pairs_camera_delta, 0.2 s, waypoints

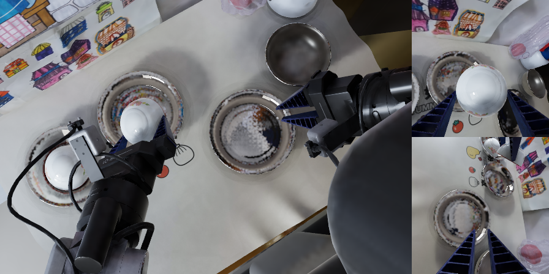R 130 -39 901, -74 12 67, -45 -82 -35, 21. L -105 -13 907, 11 -69 72, 82 -35 -46, 83. Camera 1016, 0 -15 -99

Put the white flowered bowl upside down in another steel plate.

R: position x=+52 y=-42 z=+31 rotation rx=+7.1 ry=+15.5 rz=+4.0 grip=+1 | L: position x=-14 y=-22 z=+42 rotation rx=-7.5 ry=-15.0 rz=+5.6 grip=-13
